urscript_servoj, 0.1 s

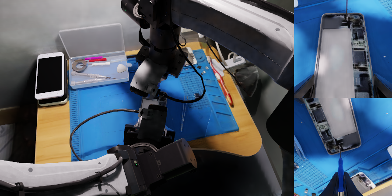R joints 37 125 114 -79 0 -114, 332 -53 96, -1 -2 -100, 47 88 -2, 8. L joints -73 110 53 -5 -42 -51, 226 -28 16, 75 -14 -65, -18 -98 0, 72. Camera 53 2 548, 44 -4 -90, -4 -100 3
servoj([0.6538, 2.1873, 1.9822, -1.3849, 0.0025, -1.9948]) # right
rq_move(235) # right
servoj([-1.2687, 1.9181, 0.9313, -0.0813, -0.7386, -0.8847]) # left
rq_move(67) # left

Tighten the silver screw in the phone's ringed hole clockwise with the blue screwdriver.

servoj([0.6538, 2.1941, 1.9897, -1.3914, 0.0025, -1.9954]) # right
rq_move(255) # right
rq_move(78) # left
